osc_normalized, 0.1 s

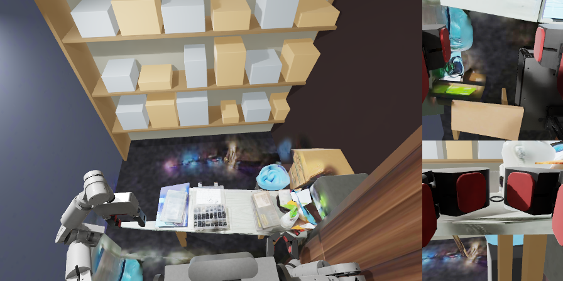R 308 -356 46, 98 -15 13, -15 -99 -3, 2. L 376 428 144, -1 0 -100, -4 -100 0, 106. Camera -47 22 1266, 65 -3 -76, -7 -100 -2

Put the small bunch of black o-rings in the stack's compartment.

[-0.099, 0.164, 0.005, 0.080, -0.001, 0.056, 0.98, 0.000, 0.000, 0.000, 0.000, 0.000, 0.000, -1.00]
